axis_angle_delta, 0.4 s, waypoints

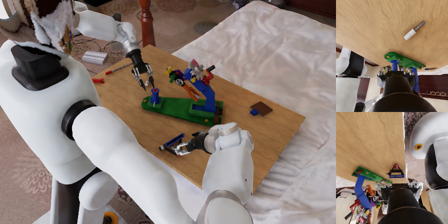R 321 -195 202, 11 74 -66, -99 15 0, 100. L 473 146 178, -24 -79 -56, 96 -27 -4, 43. Camera -198 -616 1003, 52 49 -70, 69 -72 0

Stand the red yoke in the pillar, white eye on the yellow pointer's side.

right position: 0.0 0.0 0.0; gripper: 10.1
left position: -0.1 0.3 0.1; rotation: 0.80 0.10 0.60 0.4; gripper: 4.2
